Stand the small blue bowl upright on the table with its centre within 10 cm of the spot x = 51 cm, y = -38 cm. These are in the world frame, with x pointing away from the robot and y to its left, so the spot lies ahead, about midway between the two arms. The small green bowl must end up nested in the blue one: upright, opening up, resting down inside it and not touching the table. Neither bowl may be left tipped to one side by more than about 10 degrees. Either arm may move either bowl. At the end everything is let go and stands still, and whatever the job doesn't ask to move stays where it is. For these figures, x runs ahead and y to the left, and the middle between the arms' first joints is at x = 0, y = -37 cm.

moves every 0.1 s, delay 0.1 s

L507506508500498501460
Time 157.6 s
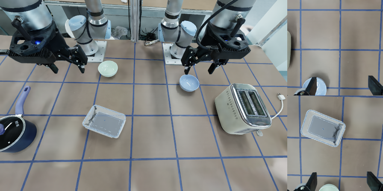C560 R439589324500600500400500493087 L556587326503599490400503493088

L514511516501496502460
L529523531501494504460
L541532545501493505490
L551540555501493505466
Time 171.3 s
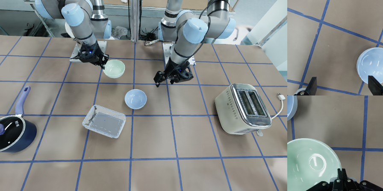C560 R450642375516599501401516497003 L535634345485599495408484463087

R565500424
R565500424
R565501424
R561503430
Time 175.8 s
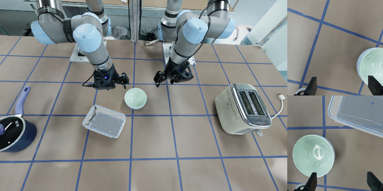C560 R473636338518598502402518497088 L535634345485599495408484463087

R498495500
R499497500
hold
hold
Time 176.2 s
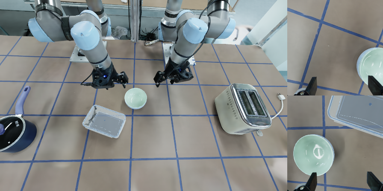C560 R472635338518598502402518497088 L535634345485599495408484463087

hold
hold
hold
hold
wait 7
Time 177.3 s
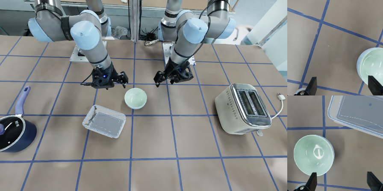C560 R472635338518598502402518497088 L535634345485599495408484463087

hold
hold
hold
hold
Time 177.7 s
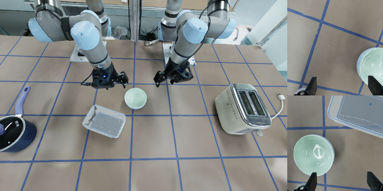C560 R472635338518598502402518497088 L535634345485599495408484463087

done
